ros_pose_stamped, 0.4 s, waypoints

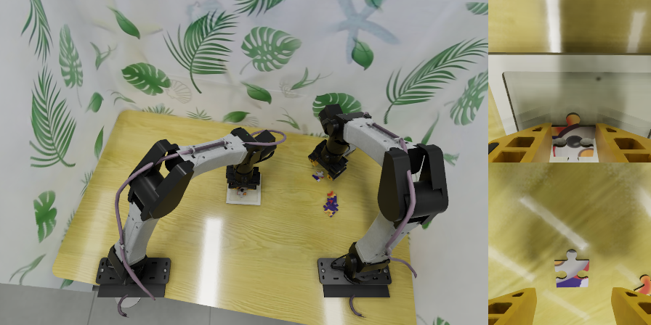R 308 -257 45, -2 -1 -100, -76 -65 2, 50. L 258 7 15, -4 2 -100, -5 -100 -2, 29. Camera -91 11 844, 47 -1 -88, 0 -100 1
right_pose: {position: {x: 0.3079, y: -0.2568, z: 0.0445}, orientation: {x: 0.907, y: -0.421, z: -0.006, w: 0.006}}
right_gripper: {position: 0.0505}
left_pose: {position: {x: 0.2581, y: 0.0069, z: 0.0150}, orientation: {x: -0.999, y: 0.024, z: 0.020, w: 0.011}}
left_gripper: {position: 0.0287}

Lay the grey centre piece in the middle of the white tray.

right_pose: {position: {x: 0.3078, y: -0.2568, z: 0.0445}, orientation: {x: 0.907, y: -0.421, z: -0.006, w: 0.007}}
right_gripper: {position: 0.0498}
left_pose: {position: {x: 0.2667, y: 0.0023, z: 0.0217}, orientation: {x: -1.000, y: 0.024, z: 0.005, w: 0.004}}
left_gripper: {position: 0.0233}
